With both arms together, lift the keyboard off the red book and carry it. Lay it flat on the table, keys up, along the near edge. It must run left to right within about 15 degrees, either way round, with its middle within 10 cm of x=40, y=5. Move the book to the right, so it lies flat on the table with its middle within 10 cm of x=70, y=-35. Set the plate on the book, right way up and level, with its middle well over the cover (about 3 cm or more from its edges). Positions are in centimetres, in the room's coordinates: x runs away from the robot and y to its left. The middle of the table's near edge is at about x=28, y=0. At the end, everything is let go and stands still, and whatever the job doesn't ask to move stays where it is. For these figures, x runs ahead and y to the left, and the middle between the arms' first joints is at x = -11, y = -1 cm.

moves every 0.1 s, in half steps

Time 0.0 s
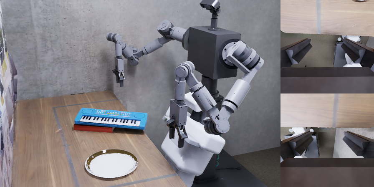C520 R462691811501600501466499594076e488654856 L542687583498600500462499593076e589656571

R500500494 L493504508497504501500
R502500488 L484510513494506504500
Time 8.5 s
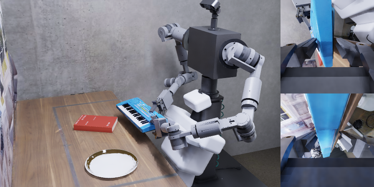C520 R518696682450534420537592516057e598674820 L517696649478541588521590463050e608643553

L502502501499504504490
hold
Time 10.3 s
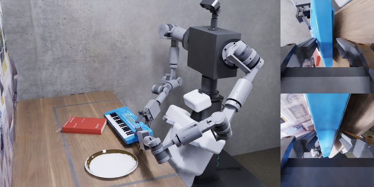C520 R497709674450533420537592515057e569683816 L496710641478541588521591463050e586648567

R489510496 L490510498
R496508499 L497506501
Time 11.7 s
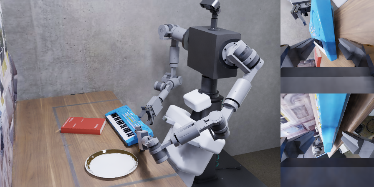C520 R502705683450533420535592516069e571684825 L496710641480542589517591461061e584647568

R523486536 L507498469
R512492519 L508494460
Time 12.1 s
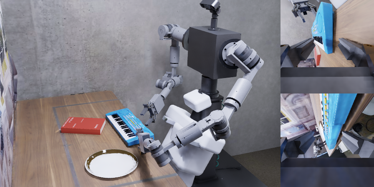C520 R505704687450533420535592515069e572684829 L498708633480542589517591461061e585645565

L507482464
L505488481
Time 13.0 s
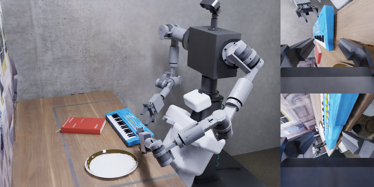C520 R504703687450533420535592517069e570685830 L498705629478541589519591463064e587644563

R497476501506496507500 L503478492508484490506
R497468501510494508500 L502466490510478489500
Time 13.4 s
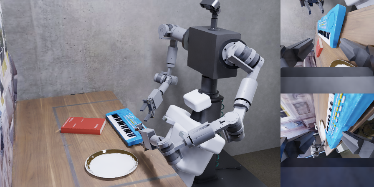C520 R503696687452537420527593527069e561686828 L497697627465535587535591477067e600643556

R470458493522488516491 L489468472519462483500
R466470489522488516491 L484484473520462486500
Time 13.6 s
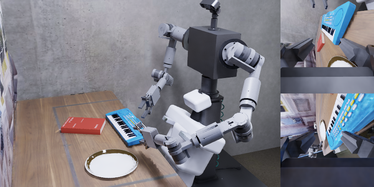C520 R500692687454540421520591535063e552686825 L496694623454531583542590489067e608643553

R456482486525484520482 L484494475524458486500
R447486481530482524482 L482496479528456487500
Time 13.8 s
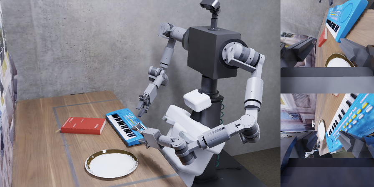C520 R495690685455545423510588546050e542685820 L493692621443526578547588504067e615646553

R438490477532482524482 L480502478530454488500
R435492474532480524482 L477502477530452488500
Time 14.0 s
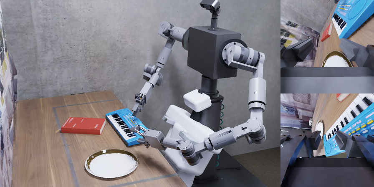C520 R488690683456550425498583556035e530682815 L491692618431521569548585522067e623650555

R430494476532480524482 L476504472530452488500
R430492476532480524482 L474506471530452488500
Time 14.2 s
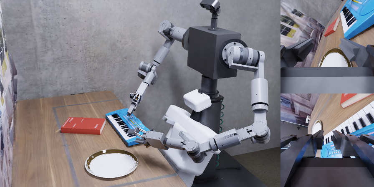C520 R481690680457555428486574565019e520677809 L488692615420517558546580540067e630656560

R432494475532482524485 L472508473532452488500
R432496475532482524488 L472508473532452488500
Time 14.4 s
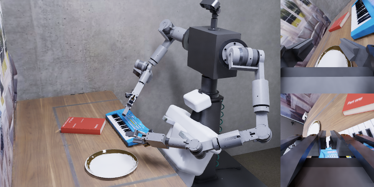C520 R474690678457560432475564573005e511672804 L484693612412514545540572557067e635663567

R432500475532480524491 L472510473530452488500
R430502476532480524500 L472508473530452488500
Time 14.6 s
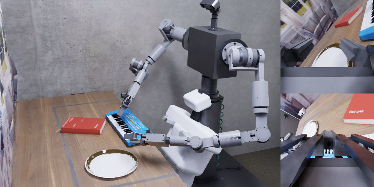C520 R467690675456564436463552577000e504666799 L481693609406514530532564570067e639670577

R428506476527484520500 L470508472531454484500
R424508474524488517500 L470510472530456481500
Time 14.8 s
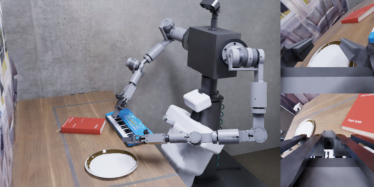C520 R459692673455567441456541580000e499660795 L478695605403518515523553581067e639676588

R420512473520488516500 L469512469529460472500
R421514471518488515500e491468460 L466510471529464466500
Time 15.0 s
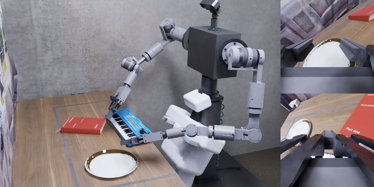C520 R450694671454569444450531581000e496656791 L475697602404528504516542590067e635679594

R422520474518490515500e501472456 L463508467528466464500
R425524472519490513500 L462508471530468464500
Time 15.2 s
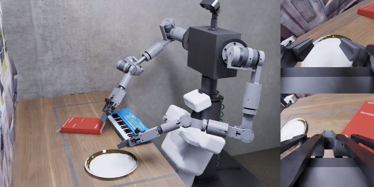C520 R442697668452570447445523580000e496653787 L471698598409541495509530595067e625679595

R424522474519490513500 L462506471529468466500
R425520472517490513500 L462508469528466465500
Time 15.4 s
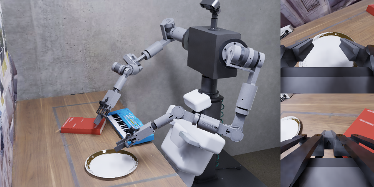C520 R434699666450571450441514579000e495648782 L468699595416554490500519598067e613678597

R434520476515490512500e512464449 L464508472527468467500
R444516479513492511500e519468449 L465504474526470469500
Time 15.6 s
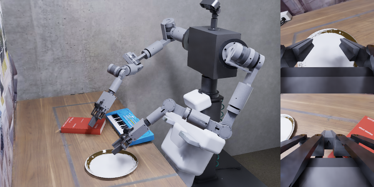C520 R427702664449572453437507578000e496644777 L464701592425565486490510599067e599676598

R459516483510494508500 L472502479522476474500
R465508485508494507500 L474500484518480479500
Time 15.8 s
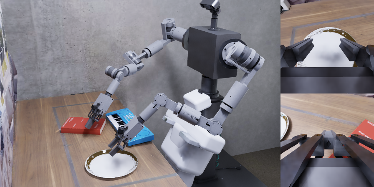C520 R423703662448572454435502576000e497641773 L462702589433573485482503598067e589672599

R476504489505496504500 L483502489512486485500
R488504491 L487496495507492492500
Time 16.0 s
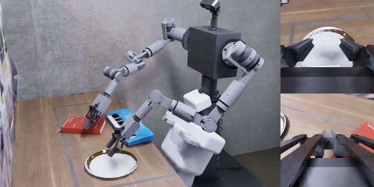C520 R421704661448572454434500575000e499639770 L460702588437576485478501598067e583669600

R495502496 L494498498
hold
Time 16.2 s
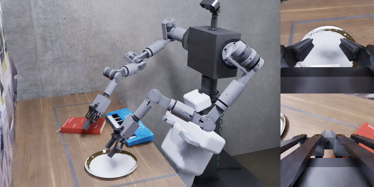C520 R420704661448572454434501576000e500638769 L460702588438577485477500597067e582668600

hold
hold
R499512502 L488504498
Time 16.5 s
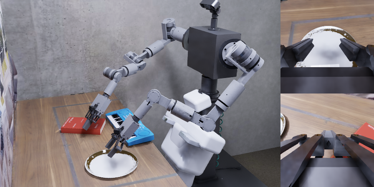C520 R420704661448572454434501575000e500638769 L459702588438577485477500597067e582668600

R501524503 L476506495
R504544506 L451512493499502497500
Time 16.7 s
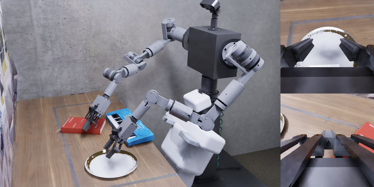C520 R420707661448572454434501575000e500639769 L456704588438578486477500597067e579666600

R505558508 L430518487500502496500
R505546517 L412516485501502496500
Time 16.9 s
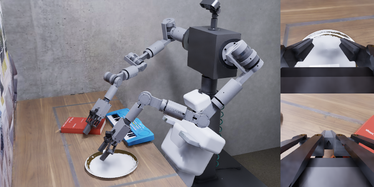C520 R421713662448572454434501575000e502641769 L448706586440579486478500597067e573662600

R504526523e510532519 L404518484501502496500
R505512527e510538525 L405516486501502496500
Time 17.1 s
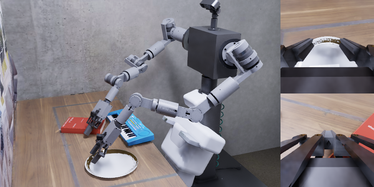C520 R421714664448572453434501575000e503644771 L439709584441580487478500598067e564654601

R505506534 L409516488501502496500
R505504538505506498500 L433518490
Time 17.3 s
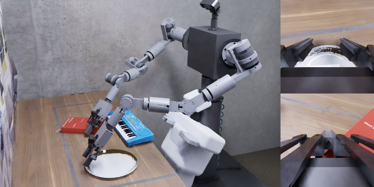C520 R422714667448572454434501576000e503648774 L430711583442581488479500598067e556646603

R506504541506512496500 L457518495501500498500
R507502539507512494500 L479528499
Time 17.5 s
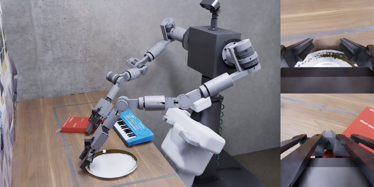C520 R423714671447574458438500578000e503649775 L427715582443581488479500598067e552641605

R507504539507512494500 L490528503
R506502541505512493500 L504524501
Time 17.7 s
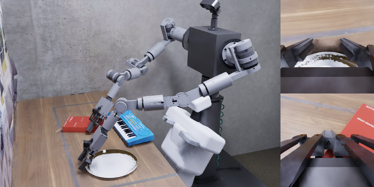C520 R423714674447575461441500581000e503650776 L426717582443581488479500598067e551640606

R506502541505512493500 L508514503
R504502546505512493500 L514510503
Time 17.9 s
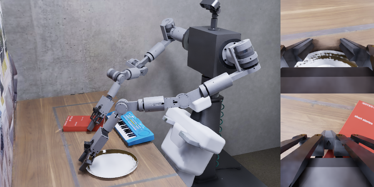C520 R424713678447577465445501583000e503651777 L427718583443581488479500598067e552641606

R503504550505510491500 L518508502501500498500
R502506554505510491500 L530508505501500492500
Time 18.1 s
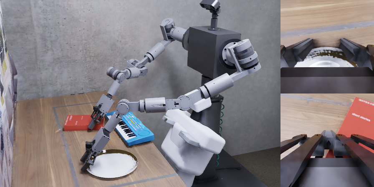C520 R424714684449579468448501585000e503652779 L429719584444582488479500598067e554643605

R502504554505512491500e505512510 L540504506502500488500
R500504553504508495500e506518517 L550504510503500486500
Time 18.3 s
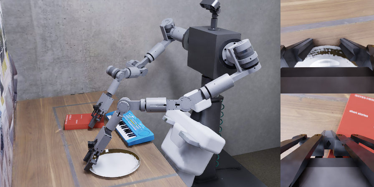C520 R424714689450581471451501587000e503654781 L434719585448585489479500598067e555644604

R496502552503504497500 L558504511504500482500
R496504552 L562504512505500481500
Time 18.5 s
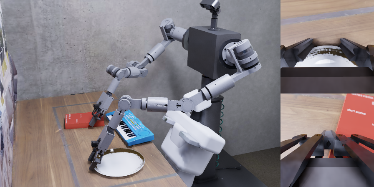C520 R424714694450582472452501588000e503656784 L440719586454588490480500598067e556646603

R494504551 L562504512504500482500
R495504543 L564504513502500488500
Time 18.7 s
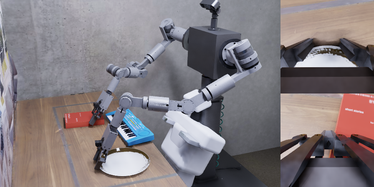C520 R423714699450582472452500588000e503658787 L446719588459591492480500598067e558647602

R495504537 L565504513501500492500
R497502520 L570506513
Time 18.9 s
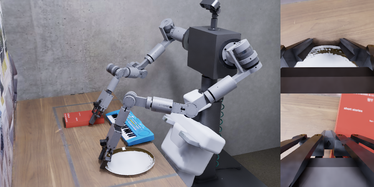C520 R423714702450582473452500588000e503659790 L453719589461592492480500598067e562652601

R499502508 L571506511
L572506512
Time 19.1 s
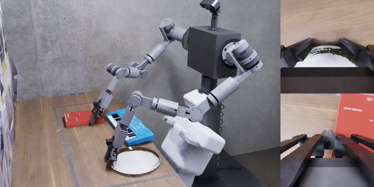C520 R423714702450582473452500588000e503660790 L460719591461592492480500598067e567657600

L572506512501500496500
L572506514
